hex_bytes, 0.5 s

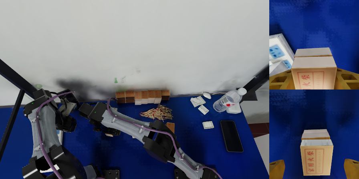R -135 792 194, -1 100 0, 98 1 -19, 72. L -318 723 192, -1 100 0, 98 0 -20, 36. Camera 846, 0 88 47, 100 1 0

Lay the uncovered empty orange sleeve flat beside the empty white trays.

80F8108317E07E28403AF7FE807800800800800A9E
